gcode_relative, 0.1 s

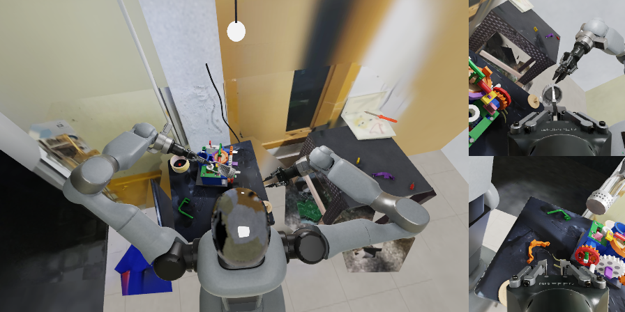R 333 -146 190, -2 78 -63, 90 29 33, 22. L 405 103 306, -25 -84 -48, -66 -22 72, 7. Camera -173 16 1247, 54 -3 -84, -8 -100 -2

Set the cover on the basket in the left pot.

T1 G91 G1 X-2.5 Y-3.4 Z-6.5 A-0.6 B1.0 C-0.5 S21.3
T2 G91 G1 X6.0 Y4.5 Z2.8 A2.6 B-1.9 C-2.3 S0.0
